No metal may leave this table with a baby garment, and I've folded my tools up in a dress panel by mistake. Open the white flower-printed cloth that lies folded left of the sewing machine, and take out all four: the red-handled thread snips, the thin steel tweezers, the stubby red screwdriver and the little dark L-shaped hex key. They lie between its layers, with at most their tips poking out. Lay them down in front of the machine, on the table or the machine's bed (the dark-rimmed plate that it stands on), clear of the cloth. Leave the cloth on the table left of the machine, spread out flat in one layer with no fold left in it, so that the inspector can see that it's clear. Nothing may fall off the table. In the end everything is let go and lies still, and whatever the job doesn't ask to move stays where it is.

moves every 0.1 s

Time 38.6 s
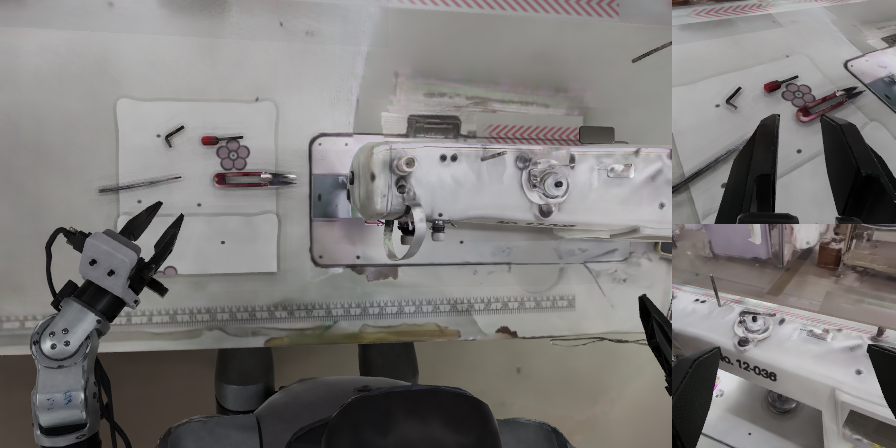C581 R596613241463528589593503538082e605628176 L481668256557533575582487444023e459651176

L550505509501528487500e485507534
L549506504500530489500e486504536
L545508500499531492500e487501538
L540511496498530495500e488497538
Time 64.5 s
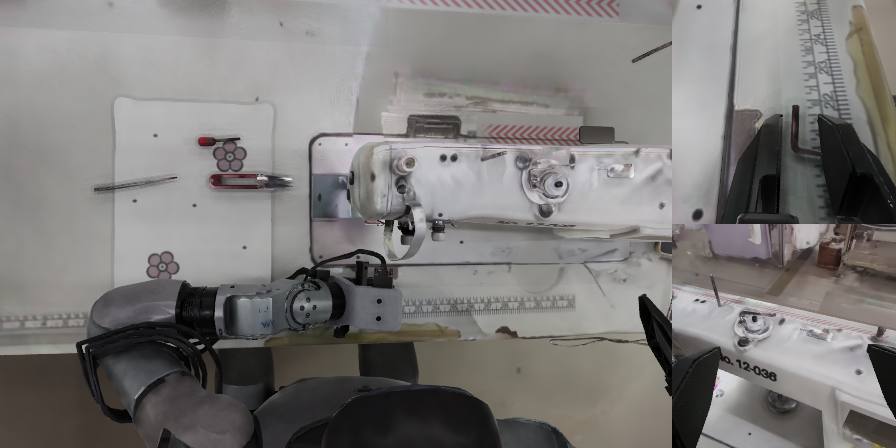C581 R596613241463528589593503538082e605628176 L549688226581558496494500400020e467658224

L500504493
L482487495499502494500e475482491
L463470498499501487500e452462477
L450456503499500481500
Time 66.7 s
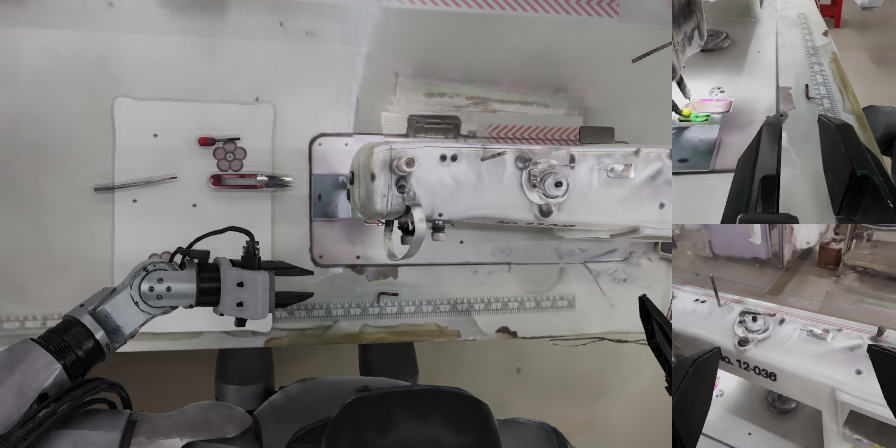C581 R596613241463528589593503538082e605628176 L519669234595530496496502400020e447630209

L470523526502499512500e501504503
L463524532502497514500e501504504
L456524536502496515500e501504504
L450521538501495516500e501504505
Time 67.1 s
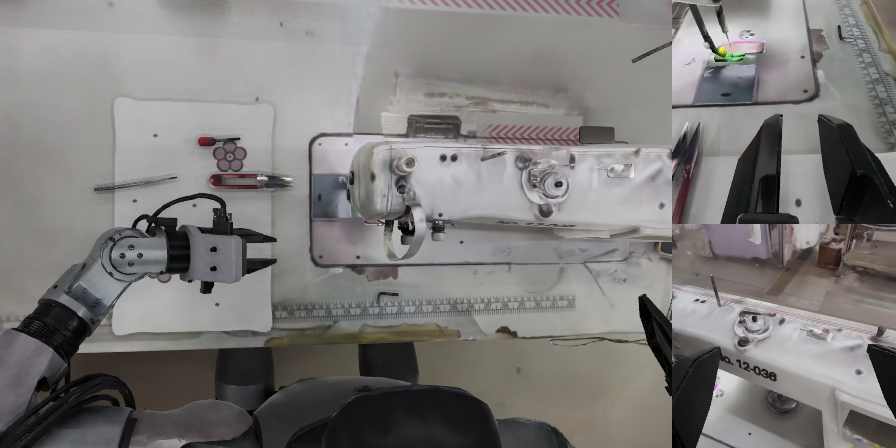C581 R596613241463528589593503538082e605628176 L507677244589545499497504400020e447631210

L445516538500493515500e501504505
L442511536499491514500e501503505
L441506533498489513500e501503505
L443501529498489511500e501503505
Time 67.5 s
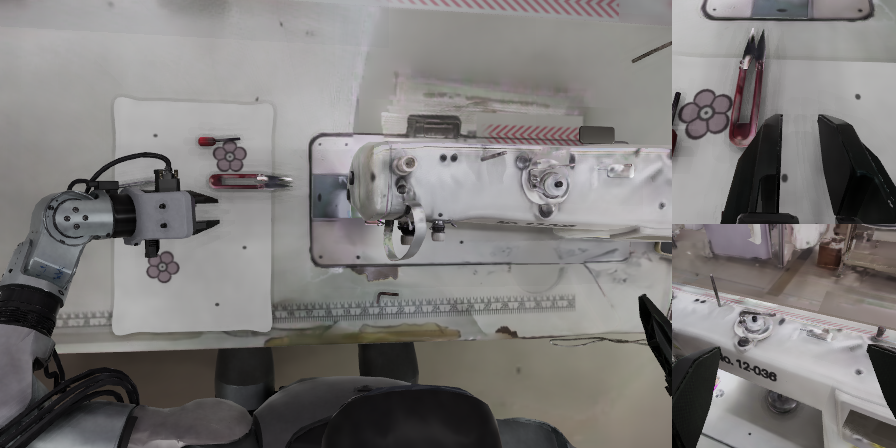C581 R596613241463528589593503538082e605628176 L491681255582557505504504400020e448632211

L446497525497488508500e502504505
L451494520497489506500e502503505
L456493515497489504500e501502505
L464493510497490503500e501501503
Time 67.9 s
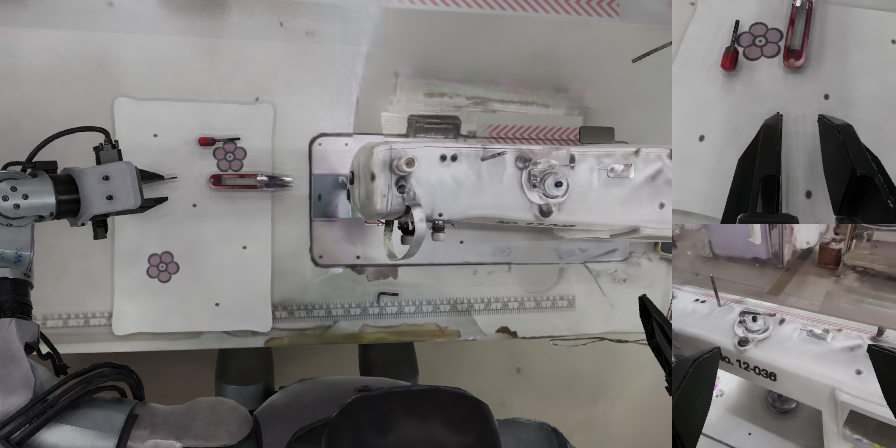C581 R596613241463528589593503538082e605628176 L475680262576564512515501401020e448634213

L473494507498492501500e501501502
L482494505499494501500e500501501
L490496503500496500500e500500501
L495497502
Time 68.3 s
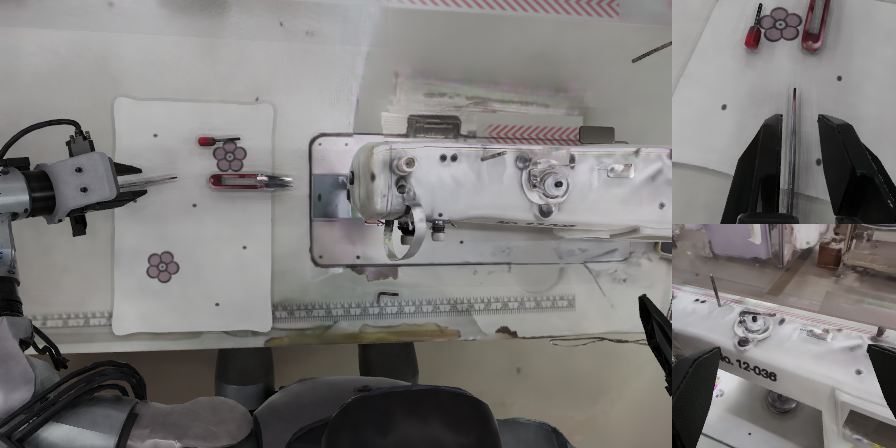C581 R596613241463528589593503538082e605628176 L468678263574565516521499402020e448634214

L496500500
L496499501
L496499501
L496499501
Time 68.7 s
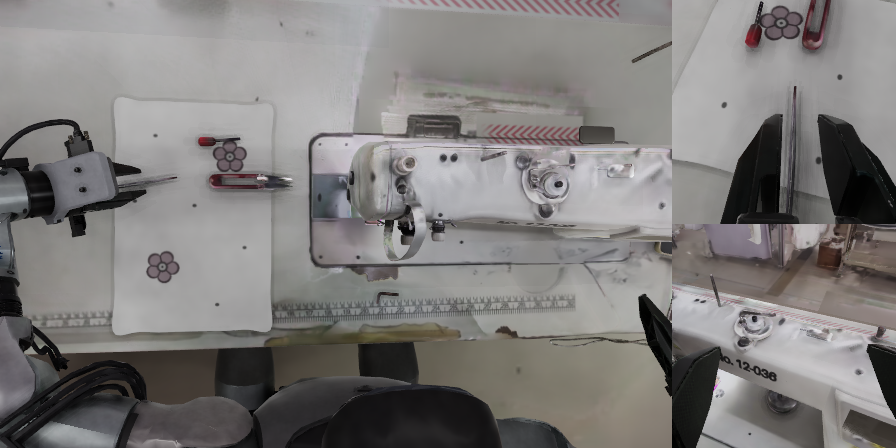C581 R596613241463528589593503538082e605628176 L468678263574565516522499402020e448634214

L497499500
L498499500
hold
hold
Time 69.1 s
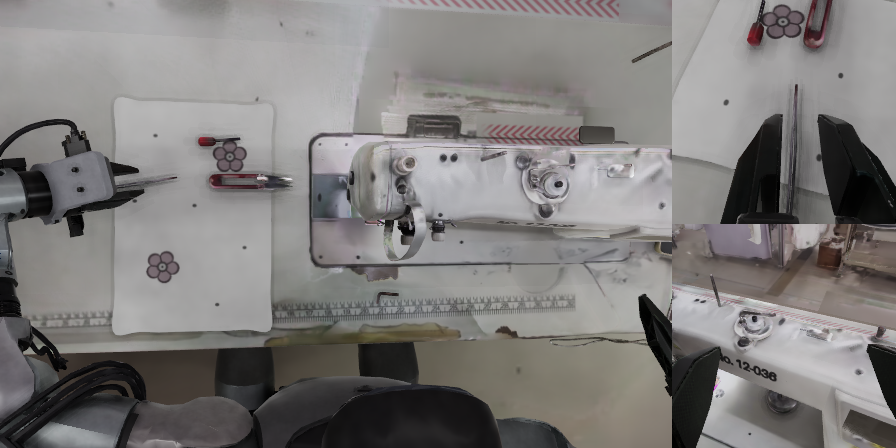C581 R596613241463528589593503538082e605628176 L468678264574565517523499403020e448634214

hold
L500506501
L502512501500500499500
L502517501501500498500
L503518500
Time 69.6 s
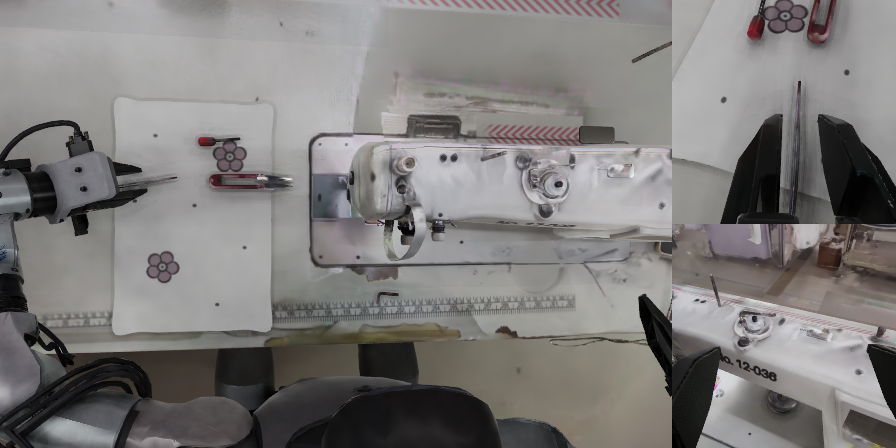C581 R596613241463528589593503538082e605628176 L468682264575564518523499403020e449637214

L502518500501500499500
L503519500500500499500
L503519500
L502515500500500499500
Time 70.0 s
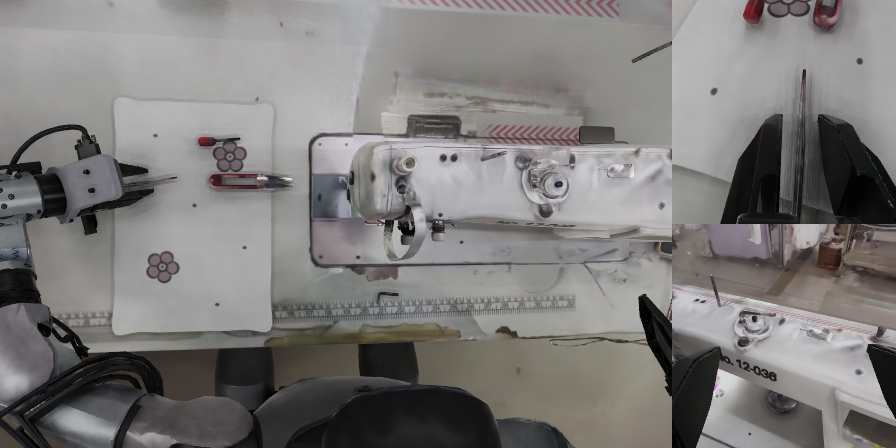C581 R596613241463528589593503538082e605628176 L469687264576562519524499403020e451641216

L501508500500500500480
L501505499499500500480
L501505498499500500491
L501505498
